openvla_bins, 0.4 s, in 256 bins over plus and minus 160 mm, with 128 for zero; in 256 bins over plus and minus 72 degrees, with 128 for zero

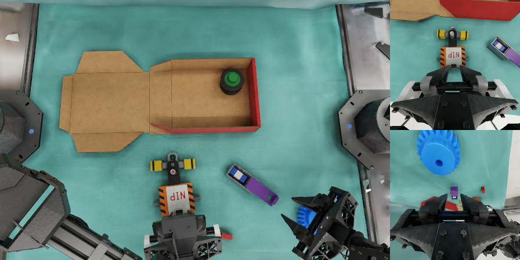R 215 175 578, -42 -10 90, -60 78 -19, 37. L -32 197 604, -12 -41 90, 99 -13 7, 31. Camera 680, 2 -21 -98

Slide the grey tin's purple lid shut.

128 128 128 128 128 128 148 127 128 128 128 128 128 122
